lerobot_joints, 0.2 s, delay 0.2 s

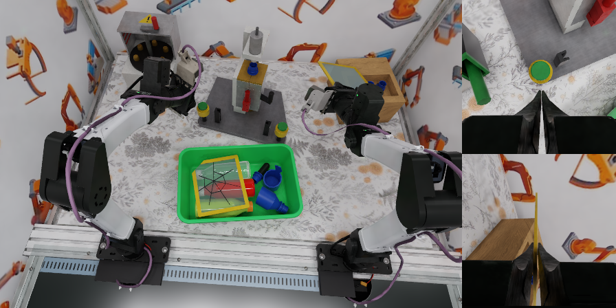R joints 5 92 46 33 -14 -76, 478 -262 192, 92 31 -22, 29 -20 93, 4. L joints -11 91 64 -11 20 15, 419 173 150, 65 -48 -59, -59 -81 1, 0. Camera -131 35 850, 47 1 -88, 5 -100 1
{"right_j1.pos": 5.3, "right_j2.pos": 91.9, "right_j3.pos": 45.6, "right_j4.pos": 33.1, "right_j5.pos": -14.2, "right_j6.pos": -76.1, "right_grip.pos": 4, "left_j1.pos": -10.9, "left_j2.pos": 90.9, "left_j3.pos": 63.9, "left_j4.pos": -10.8, "left_j5.pos": 19.5, "left_j6.pos": 15.2, "left_grip.pos": 0}

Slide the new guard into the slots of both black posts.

{"right_j1.pos": 1.7, "right_j2.pos": 77.4, "right_j3.pos": 46.1, "right_j4.pos": 15.9, "right_j5.pos": -34.3, "right_j6.pos": -62.1, "right_grip.pos": 0, "left_j1.pos": -10.9, "left_j2.pos": 90.9, "left_j3.pos": 63.9, "left_j4.pos": -10.8, "left_j5.pos": 19.5, "left_j6.pos": 15.2, "left_grip.pos": 0}
